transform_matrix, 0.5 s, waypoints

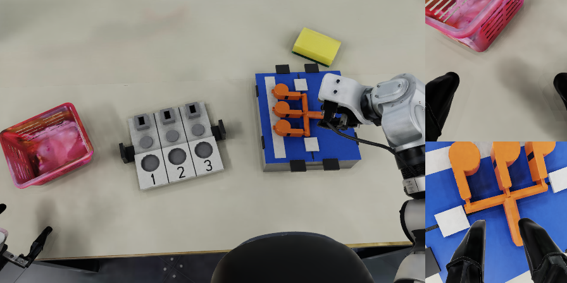R 385 -180 96, 29 43 -86, 93 -35 14, 31. L 215 403 47, 83 -28 -48, -44 -86 -25, 81. Camera 76 54 682, 41 -2 -91, -4 -100 0
right matrix: 0.239 0.925 0.294 0.385 0.834 -0.351 0.426 -0.180 0.497 0.144 -0.856 0.096; gripper: 0.031
left matrix: 0.342 -0.441 0.830 0.215 -0.423 -0.861 -0.283 0.403 0.839 -0.254 -0.481 0.047; gripper: 0.081

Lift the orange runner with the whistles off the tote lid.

right matrix: 0.252 0.919 0.303 0.401 0.861 -0.356 0.364 -0.183 0.442 0.169 -0.881 0.102
